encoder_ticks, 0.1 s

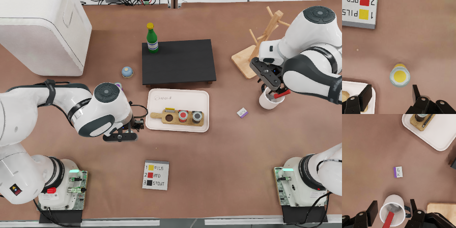R joints 33 -31 -1 -151 -1 120 -90, 307 -335 262, 0 0 -100, 83 56 0, 58. L joints -47 -15 -14 -163 -8 147 125, 179 215 117, -1 2 -100, -4 100 2, 68. Camera -96 26 1037, 35 1 -94, -1 -100 -2
2419,1693,2036,326,2038,3408,1025,58,1508,1883,1888,196,1954,3725,3465,68

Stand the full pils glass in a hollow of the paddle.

2419,1693,2036,326,2038,3408,1025,58,1500,1869,1894,174,1944,3745,3484,68
